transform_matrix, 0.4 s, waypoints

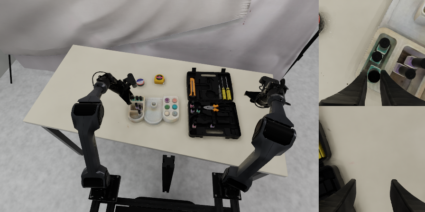R 379 -477 136, 33 -18 -93, -46 -89 1, 40. L 462 187 79, 19 -39 -90, -91 -40 -2, 14. Camera -132 15 962, 51 1 -86, 0 -100 -2
right matrix: 0.824 -0.460 0.332 0.379 -0.424 -0.888 -0.177 -0.477 0.376 0.005 -0.927 0.136; gripper: 0.040
left matrix: 0.358 -0.915 0.188 0.462 -0.828 -0.404 -0.388 0.187 0.431 -0.017 -0.902 0.079; gripper: 0.014

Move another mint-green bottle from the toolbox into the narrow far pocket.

right matrix: 0.824 -0.460 0.331 0.380 -0.424 -0.888 -0.178 -0.478 0.376 0.007 -0.926 0.136
left matrix: 0.363 -0.915 0.175 0.465 -0.832 -0.403 -0.381 0.185 0.420 -0.007 -0.908 0.066; gripper: 0.000
